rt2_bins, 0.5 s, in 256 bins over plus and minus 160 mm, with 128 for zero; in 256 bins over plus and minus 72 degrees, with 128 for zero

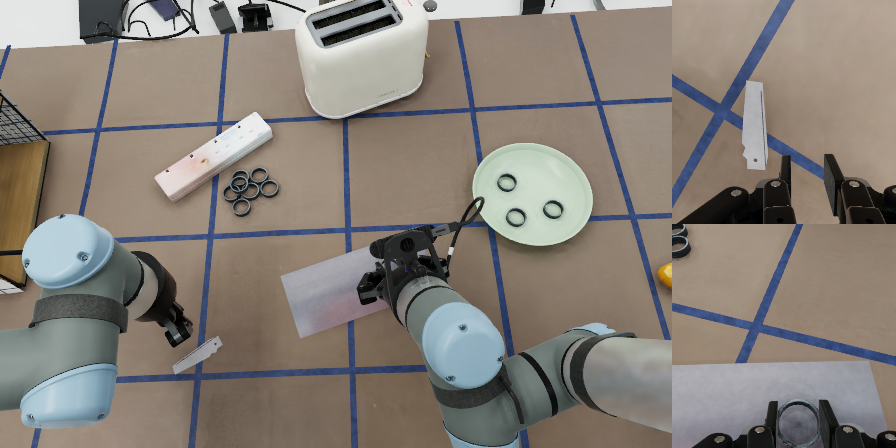R 466 -68 40, 59 17 -79, 27 -96 0, 31. L 390 254 62, -1 -1 -100, 84 55 -1, 26. Camera 181 -21 813, 42 4 -90, -3 -100 -6

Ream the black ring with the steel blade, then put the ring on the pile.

0 128 128 128 128 128 128 254 108 121 125 128 128 128 178
